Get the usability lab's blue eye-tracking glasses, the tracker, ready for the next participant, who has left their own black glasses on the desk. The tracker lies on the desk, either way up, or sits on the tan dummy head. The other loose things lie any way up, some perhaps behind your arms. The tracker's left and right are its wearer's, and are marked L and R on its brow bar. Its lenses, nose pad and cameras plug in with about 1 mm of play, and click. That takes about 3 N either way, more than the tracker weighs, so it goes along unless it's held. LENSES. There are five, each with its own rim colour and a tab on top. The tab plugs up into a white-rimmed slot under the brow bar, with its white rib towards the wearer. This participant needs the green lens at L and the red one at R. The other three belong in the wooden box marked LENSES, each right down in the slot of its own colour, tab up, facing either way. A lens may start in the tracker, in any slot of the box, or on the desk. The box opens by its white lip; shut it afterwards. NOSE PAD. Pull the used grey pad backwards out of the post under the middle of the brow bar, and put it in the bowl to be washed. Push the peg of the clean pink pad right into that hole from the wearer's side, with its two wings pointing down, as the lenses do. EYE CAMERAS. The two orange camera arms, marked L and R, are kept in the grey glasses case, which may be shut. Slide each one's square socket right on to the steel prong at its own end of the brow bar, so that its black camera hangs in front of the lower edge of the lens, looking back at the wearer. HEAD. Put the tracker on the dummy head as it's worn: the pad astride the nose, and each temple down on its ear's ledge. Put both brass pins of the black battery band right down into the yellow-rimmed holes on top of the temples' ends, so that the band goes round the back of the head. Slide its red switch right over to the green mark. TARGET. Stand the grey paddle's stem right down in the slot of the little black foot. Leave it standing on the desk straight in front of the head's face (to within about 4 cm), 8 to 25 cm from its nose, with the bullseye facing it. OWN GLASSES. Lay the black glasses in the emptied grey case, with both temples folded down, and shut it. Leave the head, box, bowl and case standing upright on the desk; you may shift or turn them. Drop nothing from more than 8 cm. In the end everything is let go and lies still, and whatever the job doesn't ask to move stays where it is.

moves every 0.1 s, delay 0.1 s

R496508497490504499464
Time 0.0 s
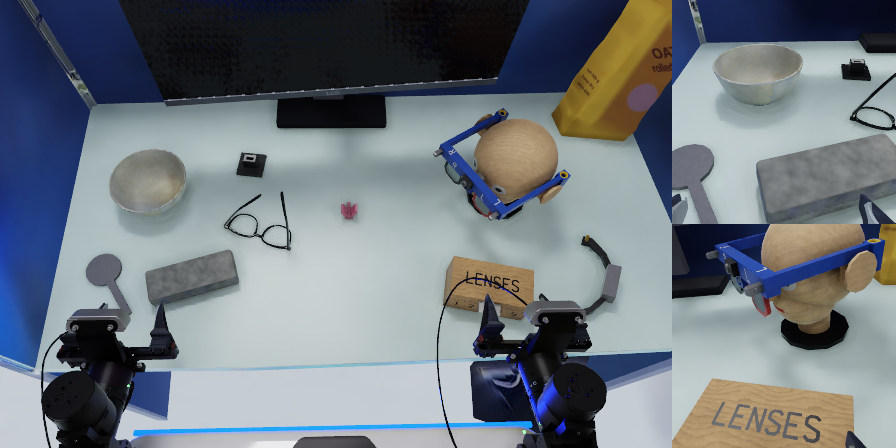C562 R570681314492526596599514504088 L421683312499526597600499502088

R492516493480508497464
R493521490471514495478
R496524488467517494500
R498520490473516495500
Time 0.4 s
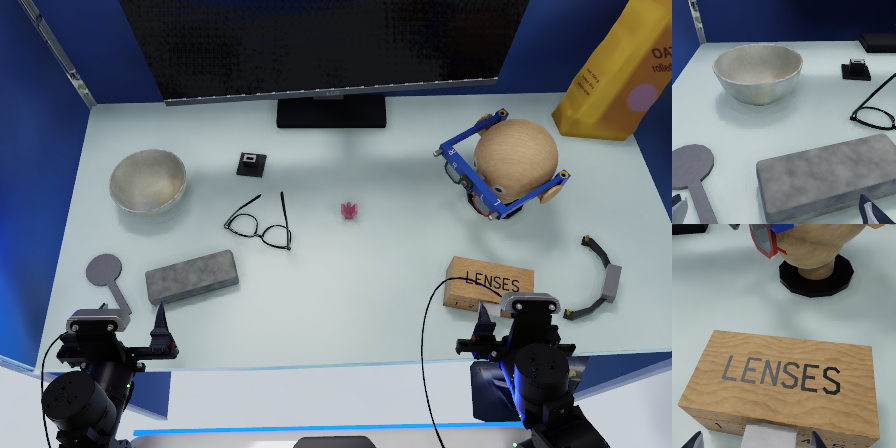C562 R565689311500554584600508495053 L421683312499526597600499502088

R500515491480514496500
R502506495490509498500
R504500498498505500500
R504498500
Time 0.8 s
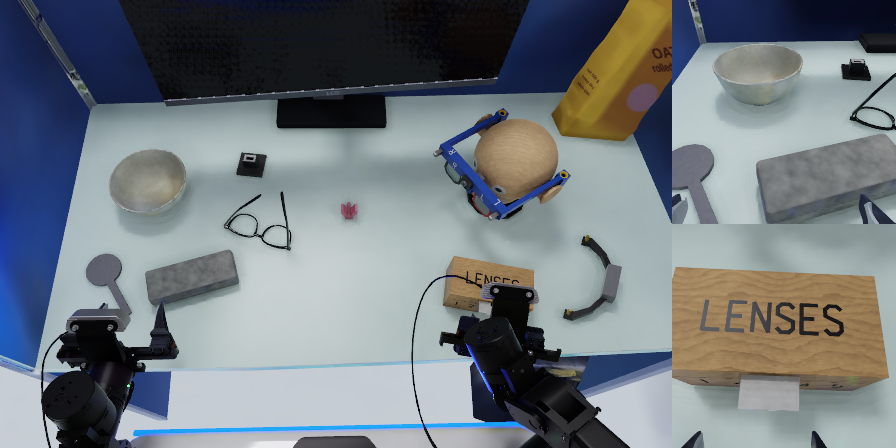C562 R563694308512572568598501482053 L421683312499526597600499502088

R503498501
R503499501
R503499501
R503498501
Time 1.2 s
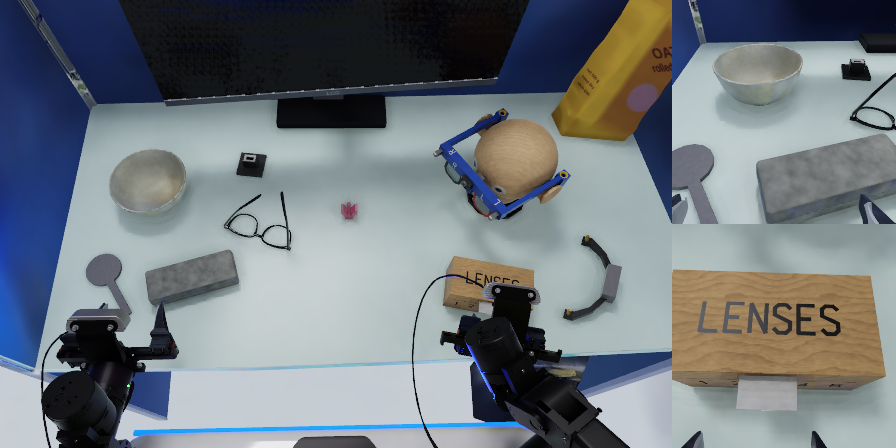C562 R564694308512572568598501481053 L421683312499526597600499502088

R502499500
hold
hold
hold
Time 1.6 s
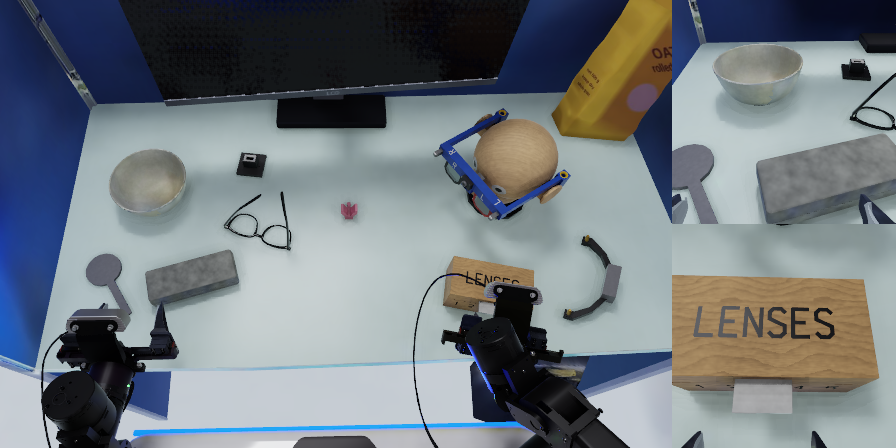C562 R564694308513571569598501480053 L421683312499526597600499502088

hold
R502507507
R503514514
R501514516
R498511515501497501500
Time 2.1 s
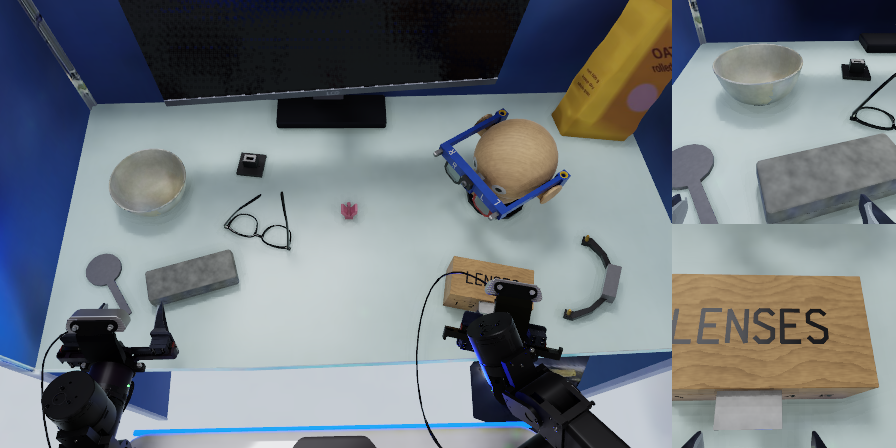C562 R566697311516572567598499478053 L421683312499526597600499502088

R497504510501497501500
R496501505
R496499502
R497500501
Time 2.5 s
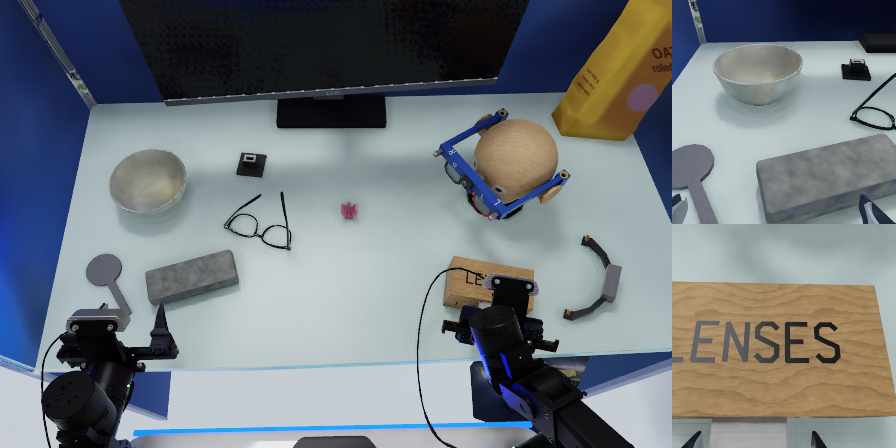C562 R566699314515572568598500479053 L421683312499526597600499502088

R497500501500498501495
R497500501500498501495
R498500501500499501495
R499500500500500500495
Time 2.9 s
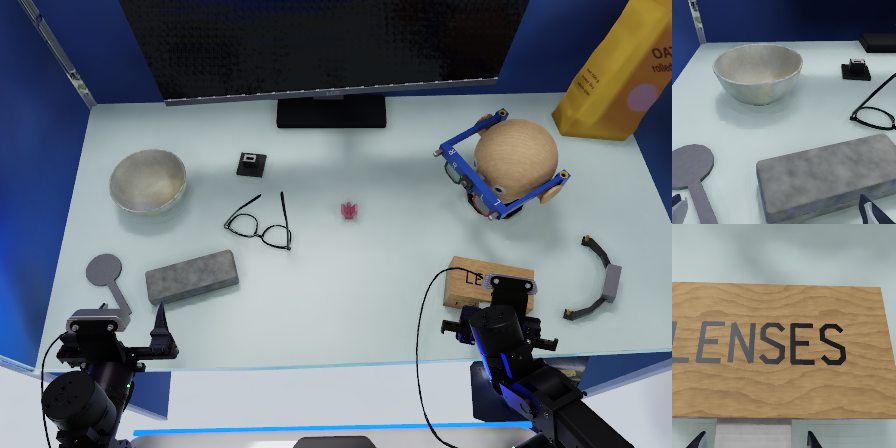C562 R566699314514572568598500480048 L421683312499526597600499502088

R499500500500500500495
R500500500500500500495
R501499500500500500495
R500499500500500500495
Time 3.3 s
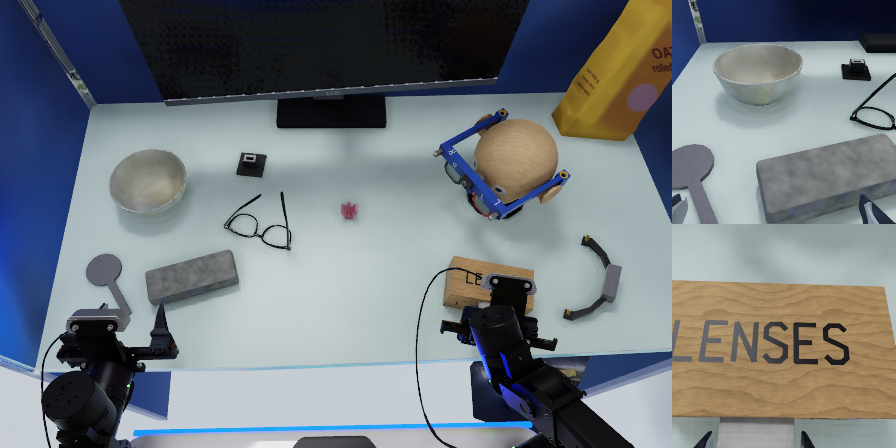C562 R566700314513572568598500480042 L421683312499526597600499502088

R499500500500500500495
R500500500500500500495
R501500500500500500495
R500500500500500500495
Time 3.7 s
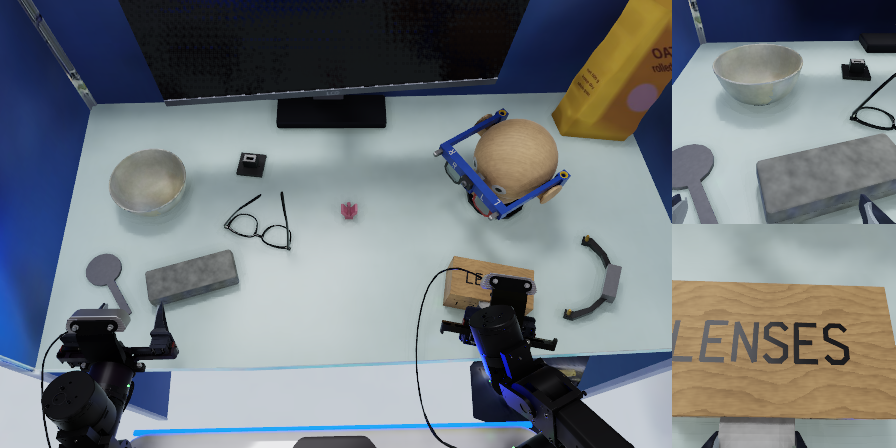C562 R565700314513572568598500481036 L421683312499526597600499502088

R500500500500500500495
R500500500500501500495
R501489503496500501508
R502479505492500502500
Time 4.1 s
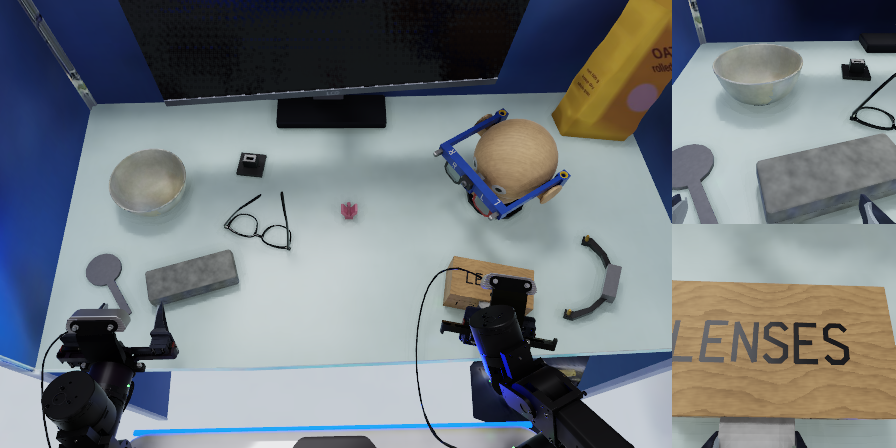C562 R565699314513573567598501481036 L421683312499526597600499502088

R502473510490500502500
R502474512489500501500
R503477515489499502500
R504478517489499502500
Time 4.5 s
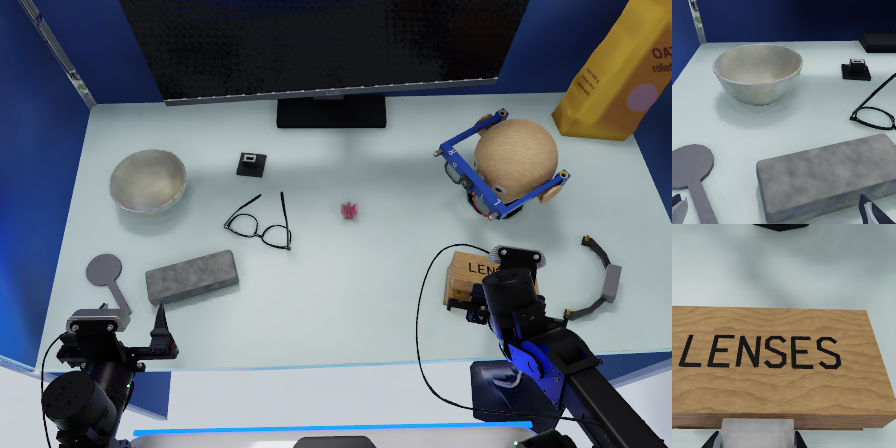C562 R566690318512581557598501479036 L421683312499526597600499502088

R504481520489498502500
R504483522490498502500
R504487524490499502500
R504490525490499502500
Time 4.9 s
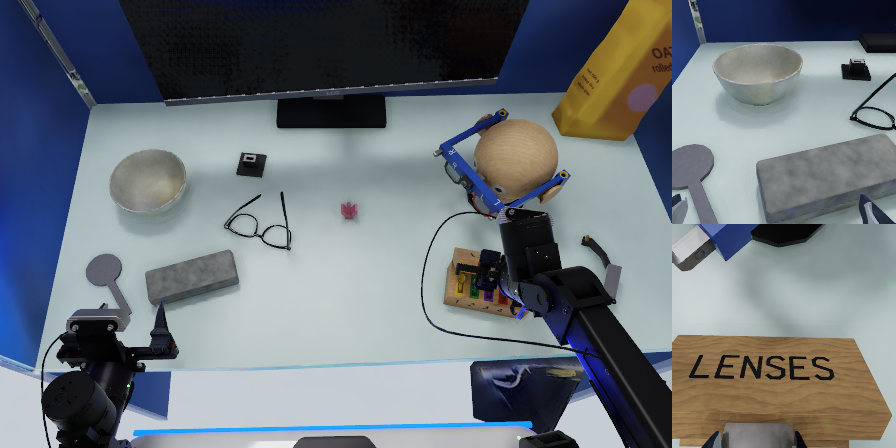C562 R568683326509589545598501479036 L421683312499526597600499502088

R502495516493499502500
R502499513494498502500
R502500513494499502500
R502500515494499502500
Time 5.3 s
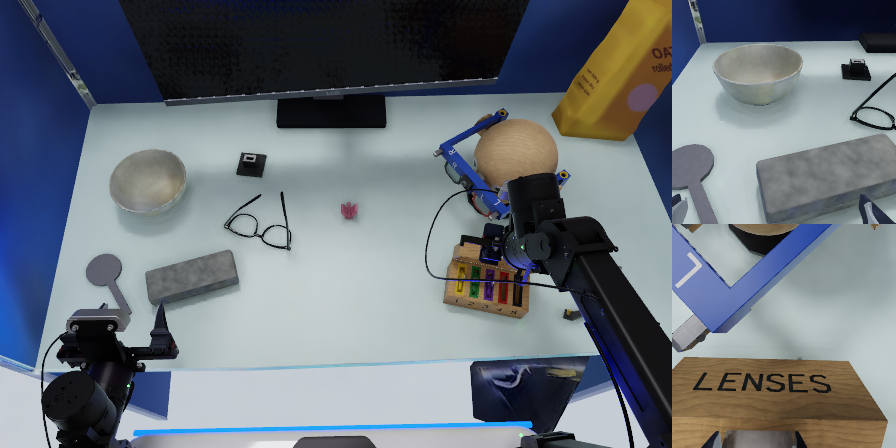C562 R570681334507593536598501479036 L421683312499526597600499502088

R501501509495499501500
R500502507496499501500
R500502506496499501500
R500503507496499501500
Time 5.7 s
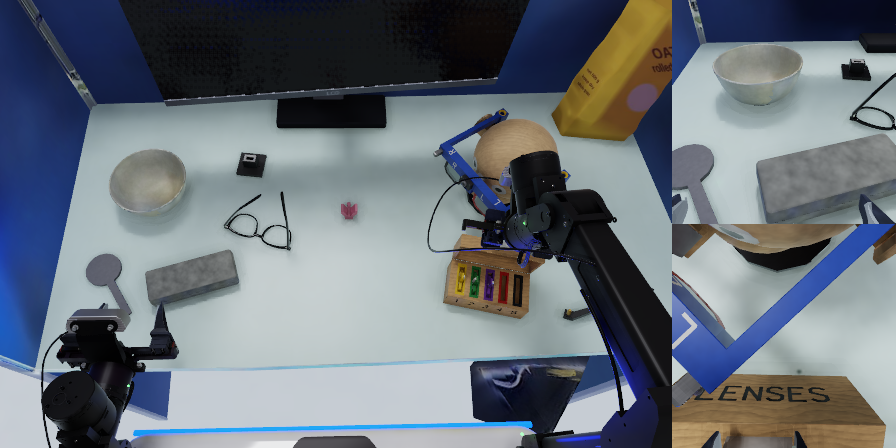C562 R571681338506595531598500479036 L421683312499526597600499502088

R500503506496499502500
R500503505497499502500
R499503504497499502500
R499502502497499501500
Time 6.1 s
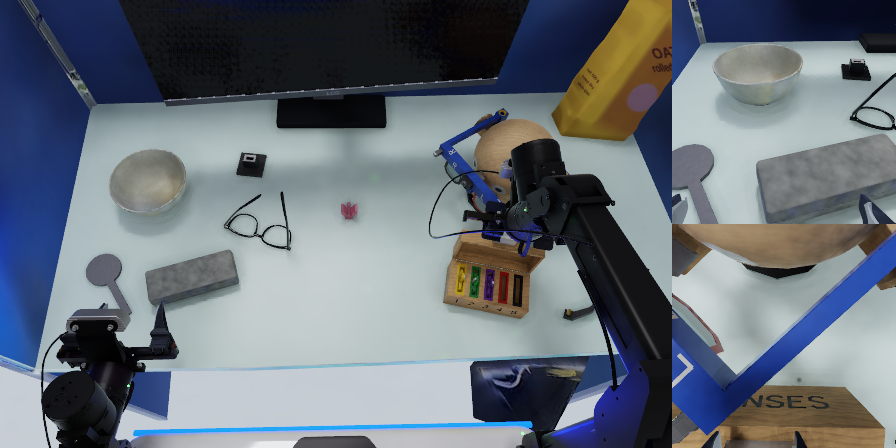C562 R572681341505596528598501479036 L421683312499526597600499502088

R499502500
R498502498
R498501498
R498501498
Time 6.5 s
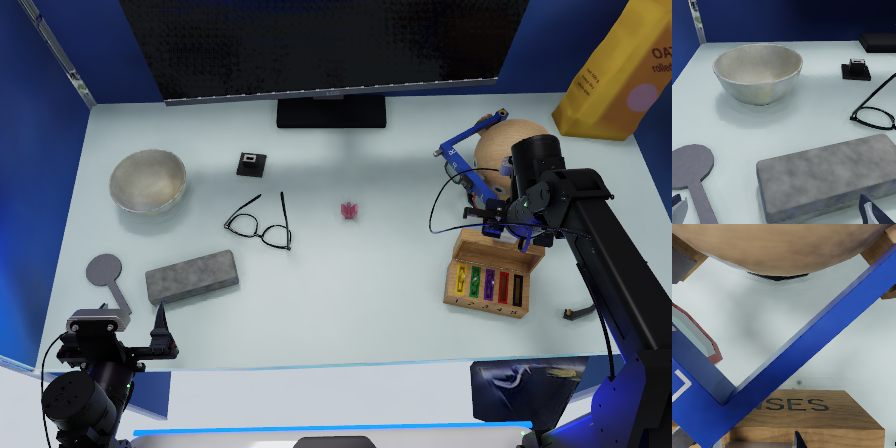C562 R572682342505596527598500479036 L421683312499526597600499502088

R498501498
R498501497
R498501497
R498501498
R498501498
R499501498
R499501498
R499501498
R499501498
R499501499
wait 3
R500501499500500501518
R499501499500500501518
R502498503502501499511
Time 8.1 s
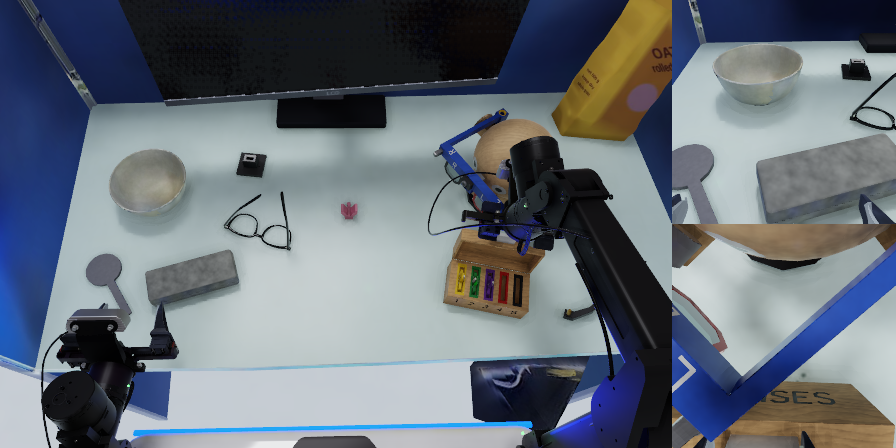C562 R570683340503597524598502481047 L421683312499526597600499502088

R504496506503501498500
R504497506503501498500
R504497504
R503498503
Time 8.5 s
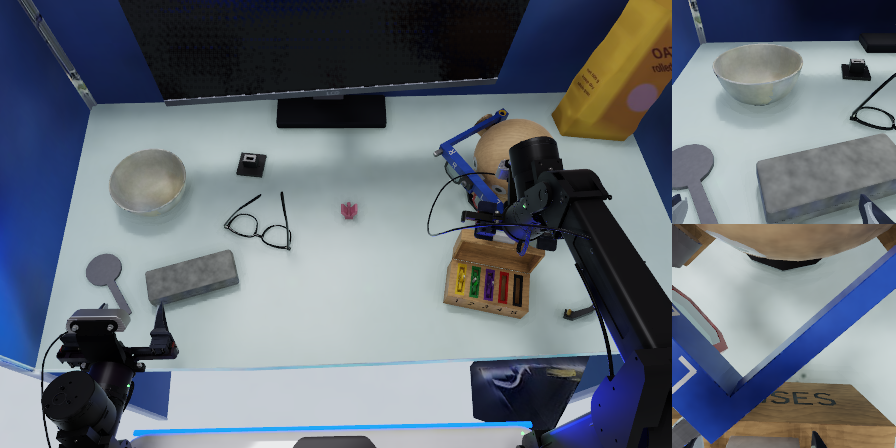C562 R571683341504597525598501481053 L421683312499526597600499502088

R501490499 L503503505495507504488
R500481496 L506507510489514508488
R499478493 L512504516486524513494
R499482492 L515502519484530517500
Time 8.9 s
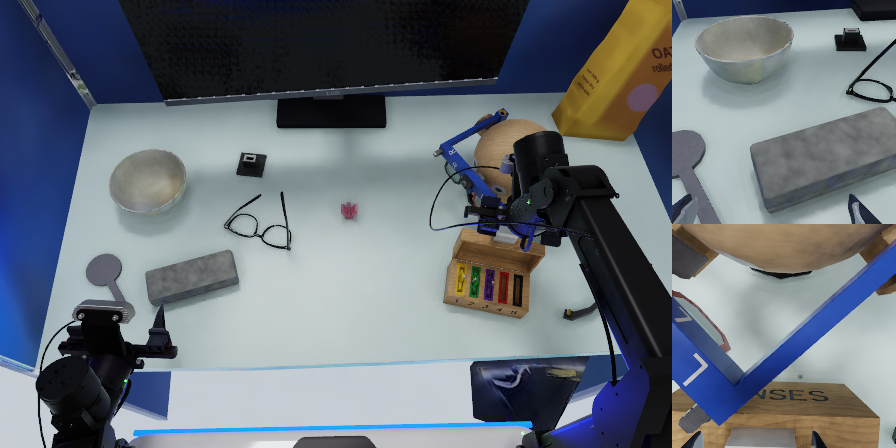C562 R571678341504596527598501480053 L422687314507539592600503492077

R499491493 L515505520483533519500
R500497495 L515509519481533519500
R500500497 L515513516479533518500
L515514514478533518500
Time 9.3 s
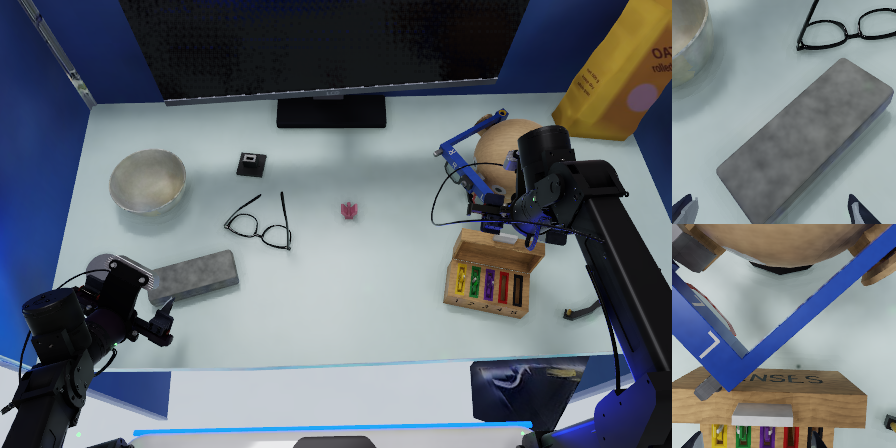C562 R571675340504596526598501481053 L426690322527565571587516453077

L514515512478532517500
L513516511477531518500
L511514509478530517500
L509513506478528516500
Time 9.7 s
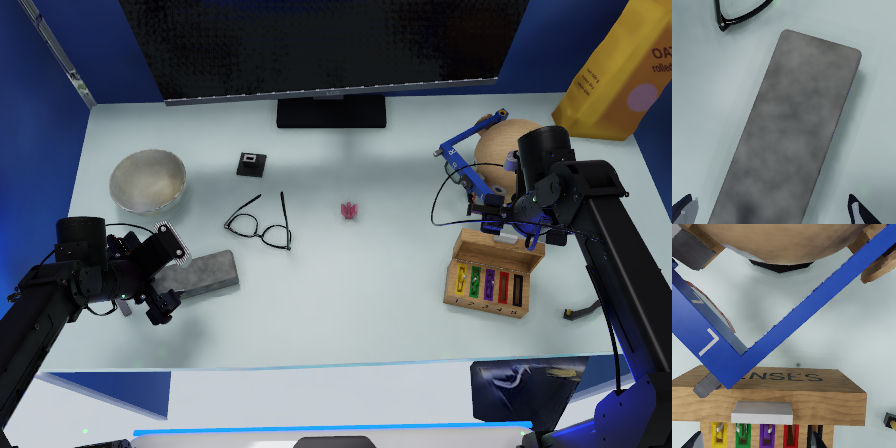C562 R571674339504596526598501480053 L430695329532587537557513419077

L507510502482522512500
L505507499486516509500
L503503496492509504500
L501501495496504501500
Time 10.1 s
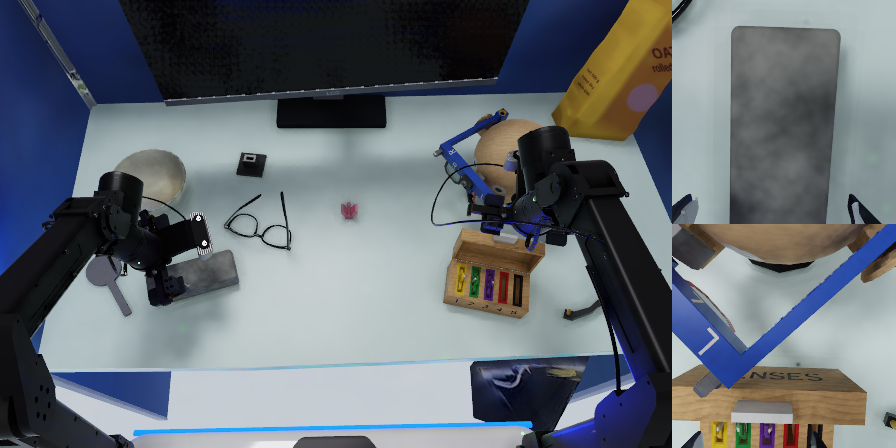C562 R571674339504596526598501480053 L432699332525596511533502406077

L501499495
L501499497
L501499497
L501499497
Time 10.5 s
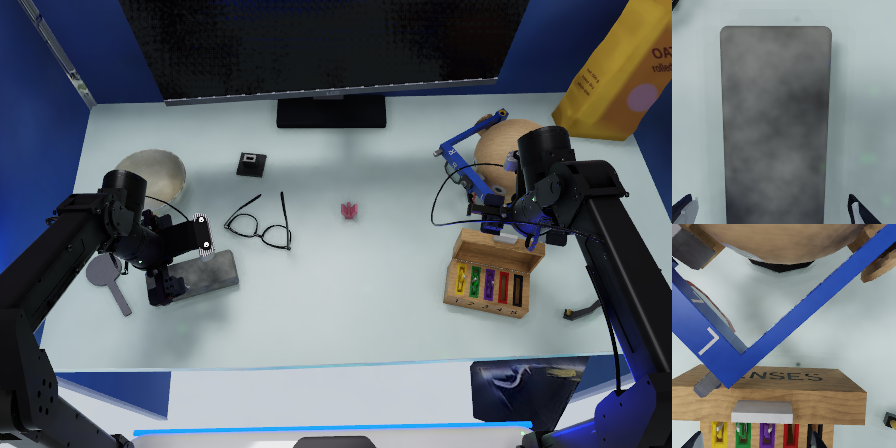C562 R571674339504596526598501480053 L432699331524597509531501405077

L501499497
hold
hold
hold
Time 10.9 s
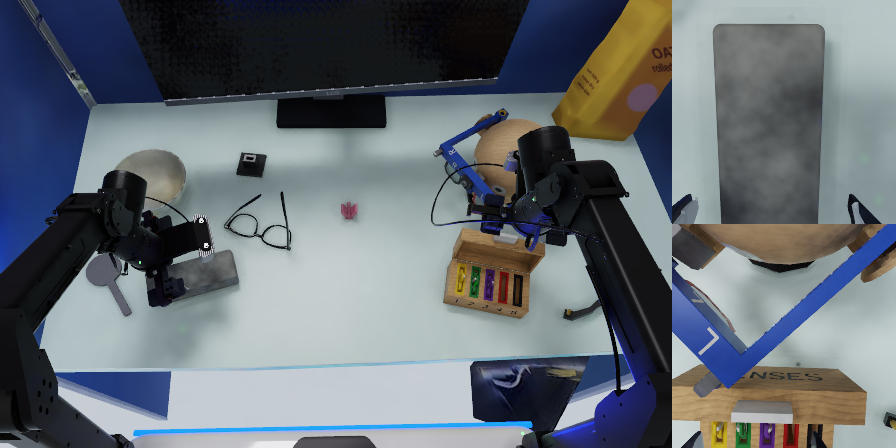C562 R571674339504596526598501480053 L433699331525597508531500405077

hold
L503505502
L504510503
L504513504
L504512503500501500500
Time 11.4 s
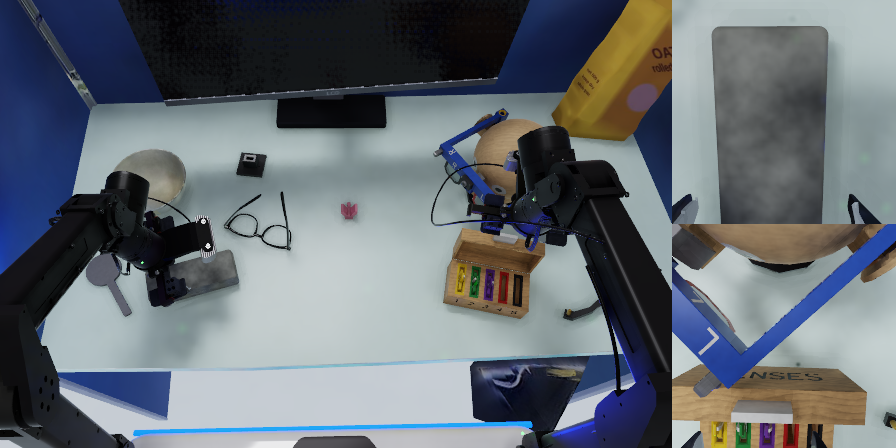C562 R571674339504596526598501480053 L433700331525597508530500405077

L503507502
L502507501
L502508501
L502510501
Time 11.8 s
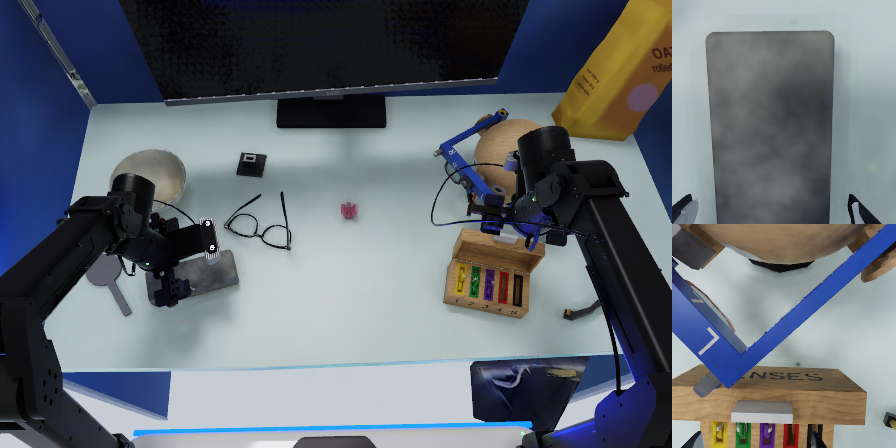C562 R571674339504596526598501480053 L434703332525597508529500404077

L502509501
L501507501
L501504501
L501503500
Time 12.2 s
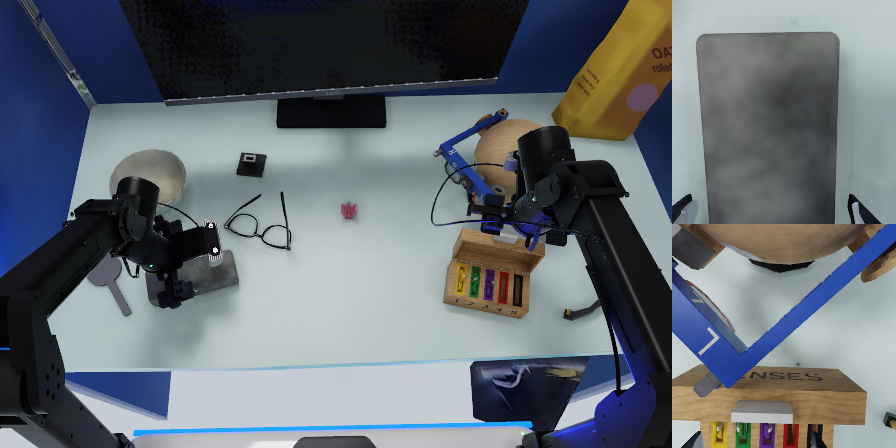C562 R571674339504596526598501480053 L435705332525597508529500404077

L500502500
L500502500
L500502500500499500495
L500502500500499500495
L500501500500500500490
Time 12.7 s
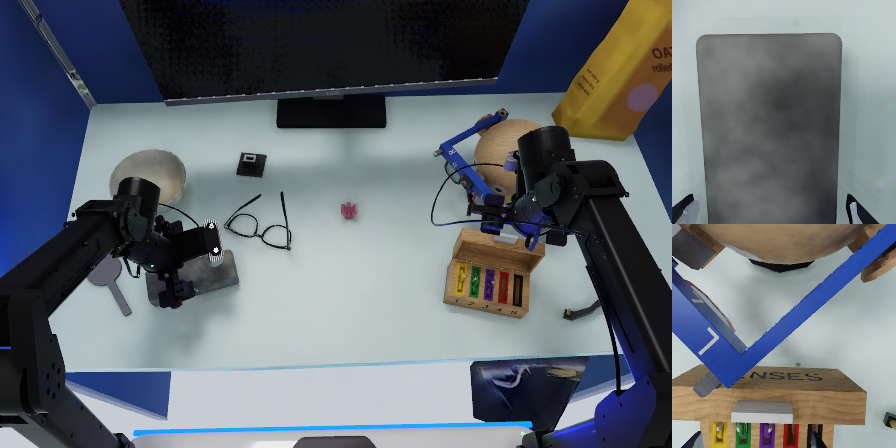C562 R571674339504596526598501480053 L435706332525597508529500404074

L500500500500500500490
L500500500500500500490
L500500500500500500490
L500500500500500500490
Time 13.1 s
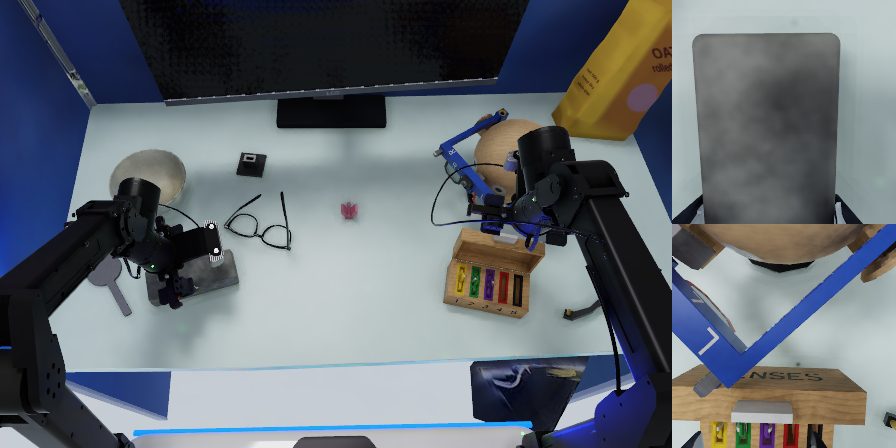C562 R571674339504596526598501480053 L435706332525597508529500404061

L499500501500500500490
L499500501500500500495
L500500501500500500495
L500500500500500500495
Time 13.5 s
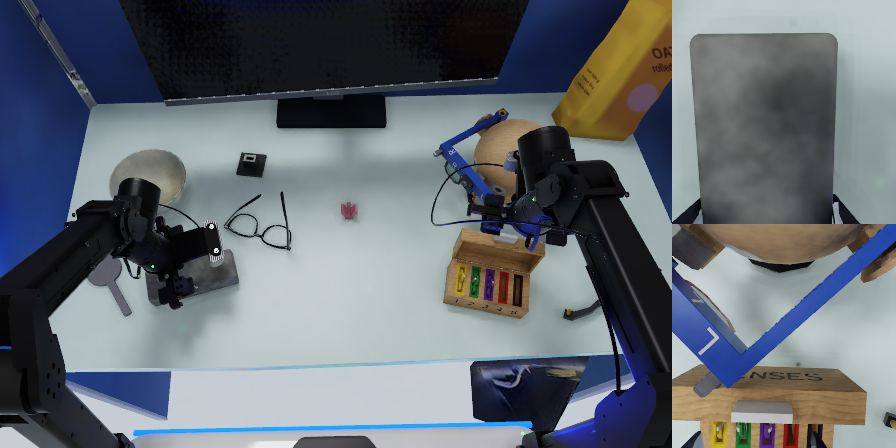C562 R571674339504596526598501480053 L435706332525597507529500404060

L500500501500500500505
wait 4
L500499500500495500500
L500498500500490499500
L499497499499486499500
L500497497497485499500
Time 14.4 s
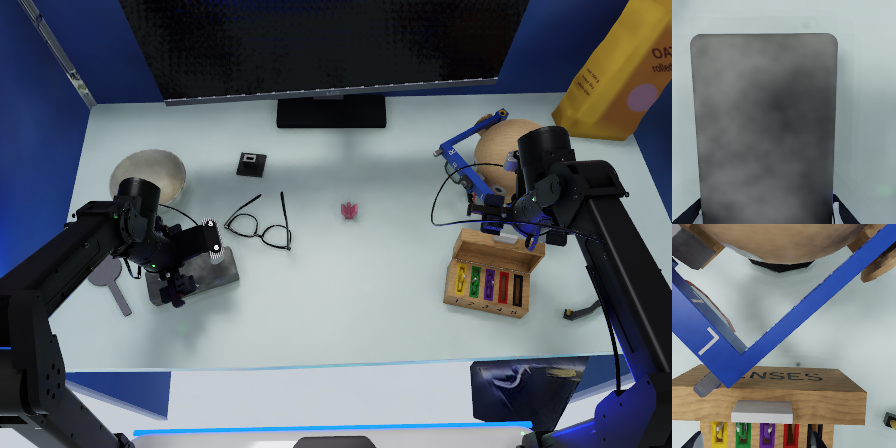C562 R571674339504596526598501480053 L435706333525596509536500407060

L500496497496485498500
L499496498496485498500
L499496498495486497500
L500496497495486497500
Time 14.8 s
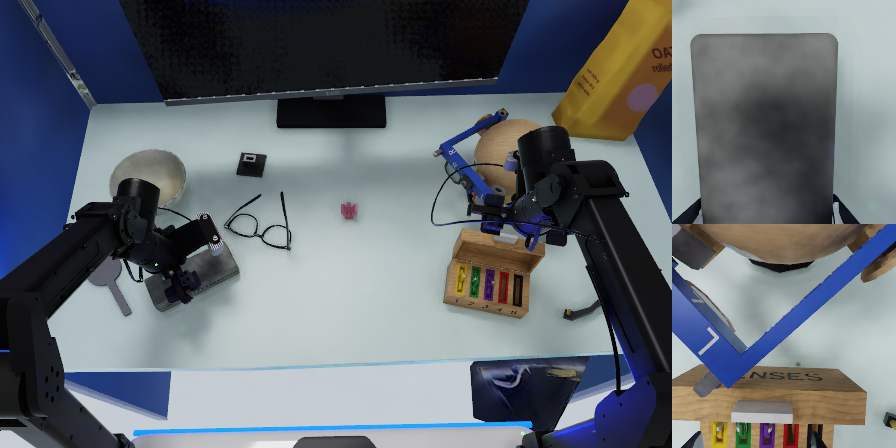C562 R571674339504596526598501480053 L435705332525596510552495414060

L500496498494486496500
L500496498493487495500
L500496498493487494500
L500496496493487493500
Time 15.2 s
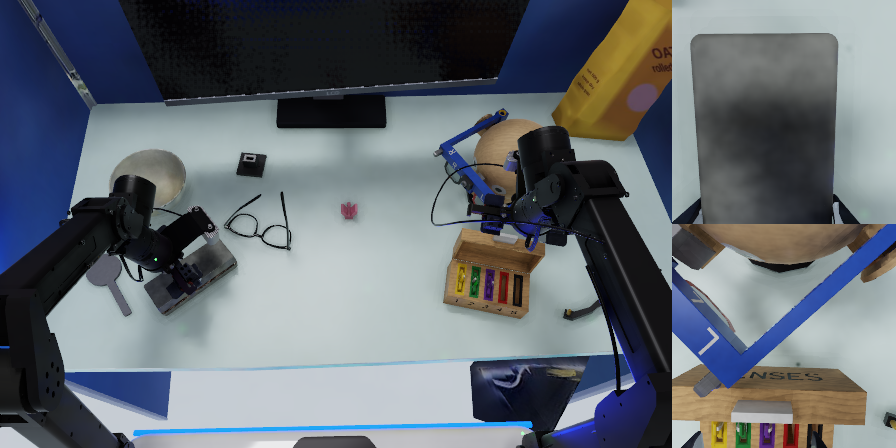C562 R571674339504596526598501480053 L435705333527596508565488425060

L501496497493488493500
L500496497493488492500
L501495497493489492500
L500495497493489491500
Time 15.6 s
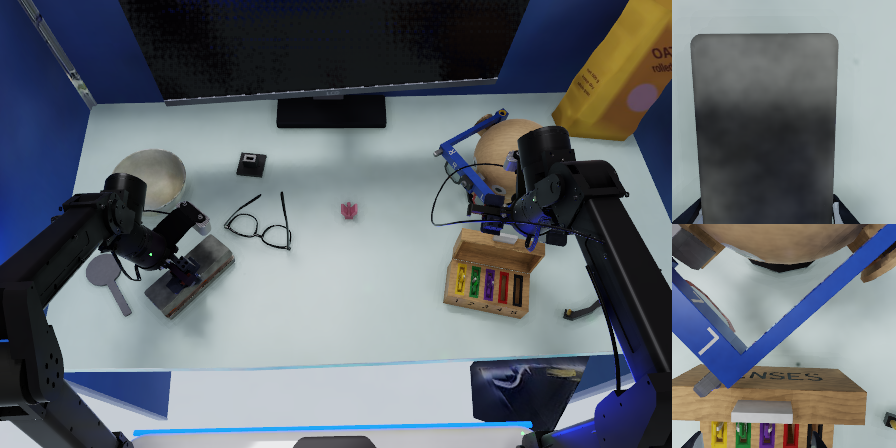C562 R571674339504596526598501480053 L434704333533594505574477436060

L501495497493489491500
L501495497493489490500
L501495497493490490500
L501495497493490489500
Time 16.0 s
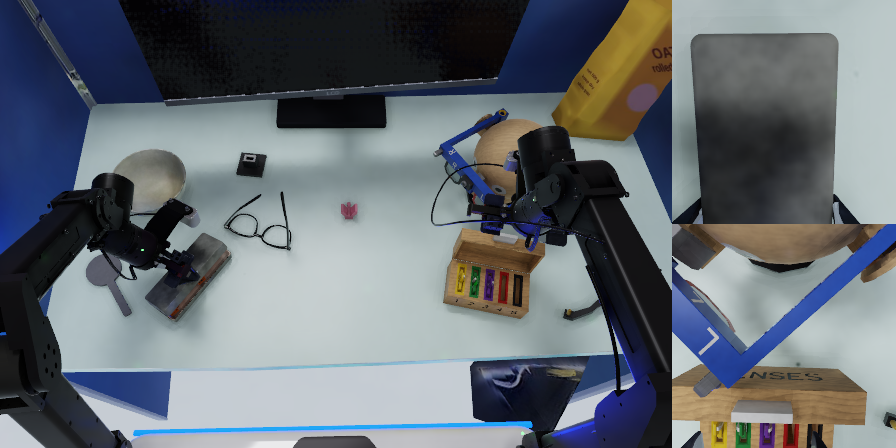C562 R571674339504596526598501480053 L434703333542591504579466449060

L501495497493491489500
L500495496493491489500
L500494496493491488500
L500495496493492488500
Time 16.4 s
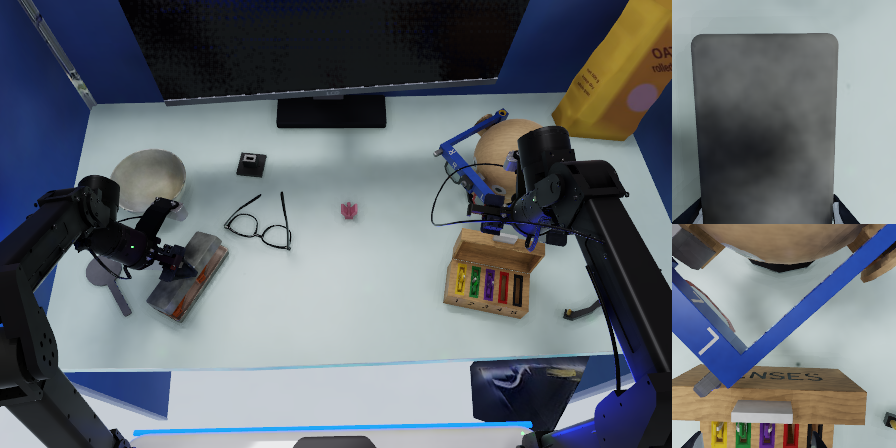C562 R571674339504596526598501480053 L433702334552585503579453461060

L500495497493495487500
L500495497493497486500
L499495497493499486500
L499495496493500487500
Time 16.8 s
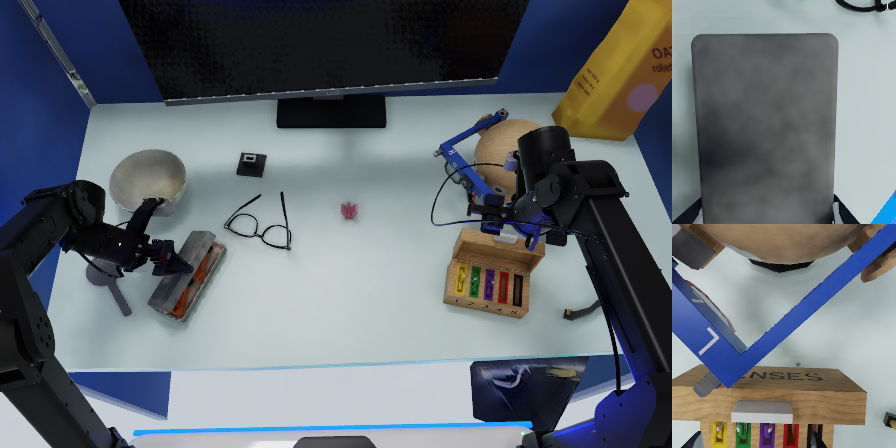C562 R571674339504596526598501480053 L432701334564576501573439470060

L501496496496500491500
L502497495497500496500
L503497495
L503497495
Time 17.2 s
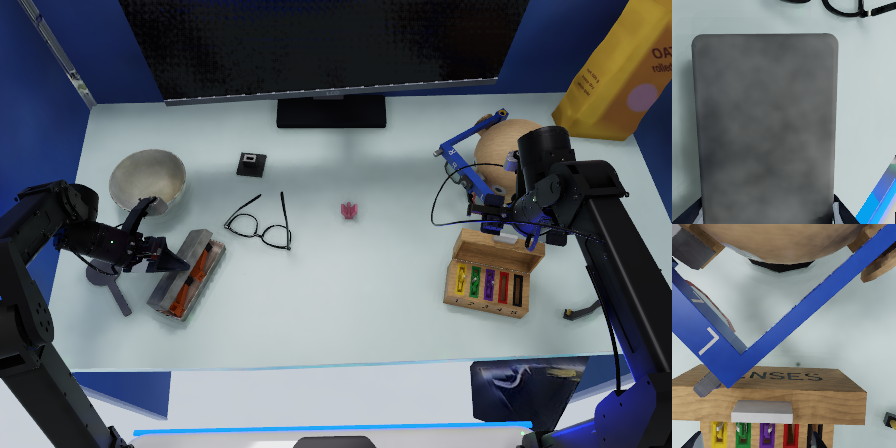C562 R571674339504596526598501480053 L431700334570571499568432472060

L503497495
L502497496
L502498496
L501499497
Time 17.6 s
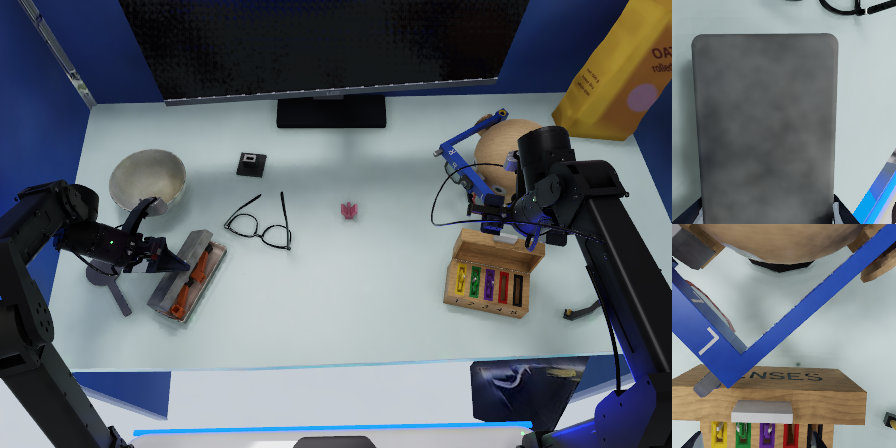C562 R571674339504596526598501480053 L432700334571570498568431473060

hold
hold
hold
hold
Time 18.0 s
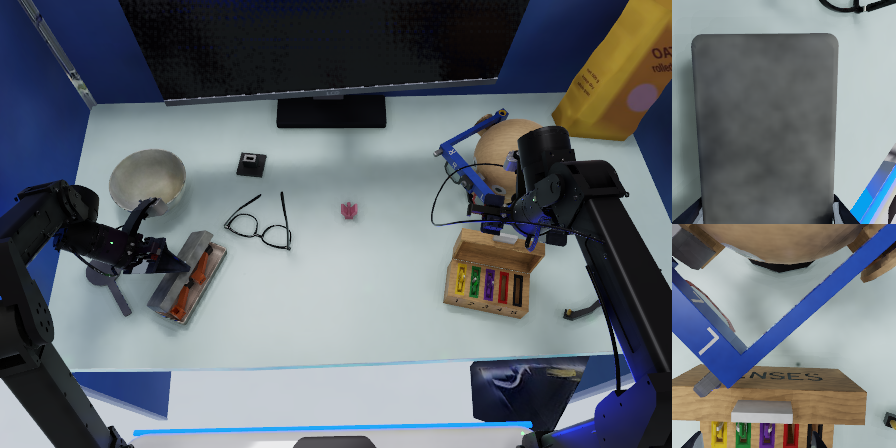C562 R571674339504596526598501480053 L432700333571570498567431473060

L500499500500500500519
L500499500501500500519
L500500501501500500512
L500500502
